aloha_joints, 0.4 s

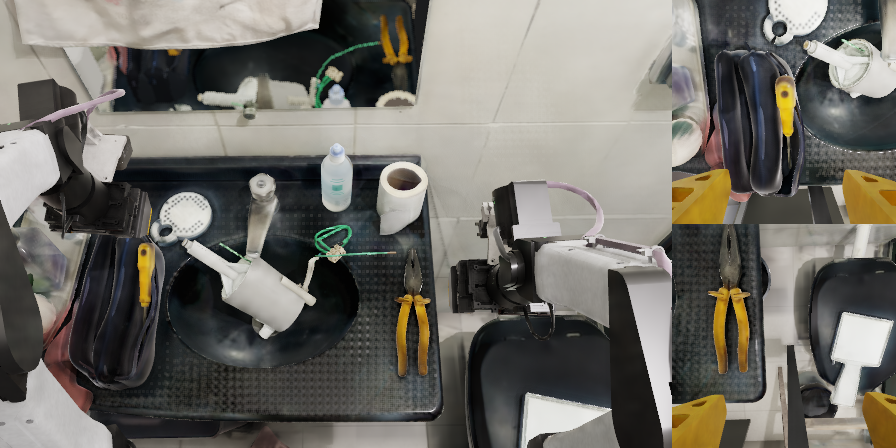R joints 3 90 31 -17 1 3, 259 -216 210, 25 0 -97, 0 -100 0, 71. L joints 11 104 63 -40 4 16, 344 290 265, 18 -2 -98, -9 -100 1, 56. Camera -47 -2 1027, 45 0 -89, -1 -100 0
[0.196, 1.809, 1.098, -0.689, 0.066, 0.278, 0.60, 0.061, 1.579, 0.550, -0.298, 0.025, 0.057, 0.76]

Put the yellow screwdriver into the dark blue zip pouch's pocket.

[0.196, 1.785, 1.096, -0.693, 0.071, 0.282, 0.60, 0.061, 1.579, 0.550, -0.298, 0.025, 0.057, 0.76]
